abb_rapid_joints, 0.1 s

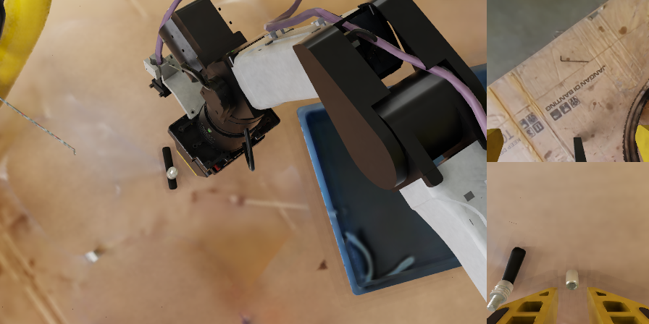R joints 34 178 104 -18 0 -4, 336 -237 23, -2 -1 -100, 61 -79 0, 21. L joints 13 78 99 -84 6 10, 275 503 658, 45 -1 -89, 1 -100 2, 94. Camera -9 2 1289, 25 -21 -95, -2 -98 21
T_ROB_R: MoveAbsJ [33.7,177.9,104.2,-17.8,0.0,-4.1], vmax, fine, tool0;
T_ROB_R: g_MoveTo 20.5;
T_ROB_L: MoveAbsJ [12.5,77.7,98.7,-84.4,6.2,10.3], vmax, fine, tool0;
T_ROB_L: g_MoveTo 94.2;

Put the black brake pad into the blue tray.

T_ROB_R: MoveAbsJ [33.7,179.3,106.4,-17.8,0.1,-4.3], vmax, fine, tool0;
T_ROB_R: g_MoveTo 19.9;
T_ROB_L: g_MoveTo 94.4;
